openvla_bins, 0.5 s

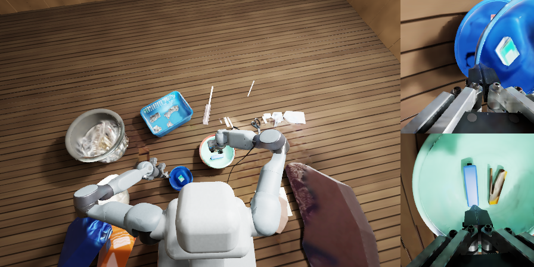R 141 144 1412, 1 40 91, -16 -90 40, 0. L -228 329 1377, 38 37 85, 93 -15 -35, 2. Camera 1517, -1 -40 -92

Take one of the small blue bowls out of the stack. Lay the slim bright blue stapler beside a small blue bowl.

127 138 148 127 127 125 120 128 128 128 128 128 128 0
